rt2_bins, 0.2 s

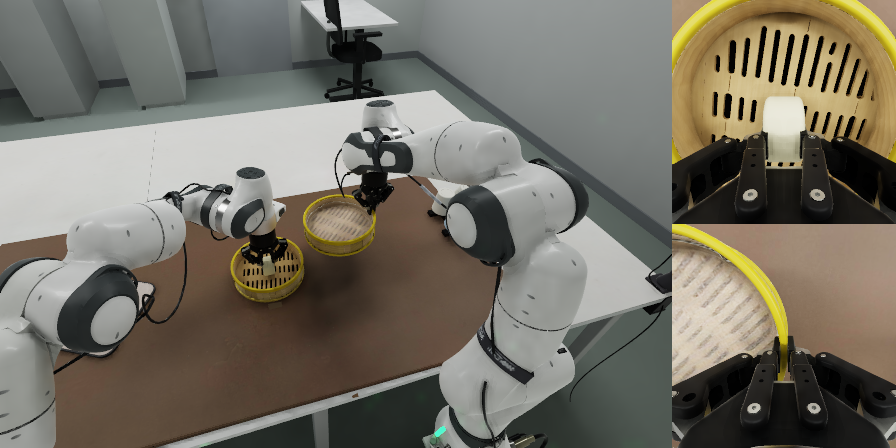R 583 -360 164, 0 0 -100, 7 -100 0, 10. L 552 -20 47, 0 0 -100, 3 -100 0, 28. Camera -213 -11 897, 71 -21 -68, -28 -96 0

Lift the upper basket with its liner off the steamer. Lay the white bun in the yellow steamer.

0 127 128 128 128 128 128 255 128 128 128 128 128 128 171
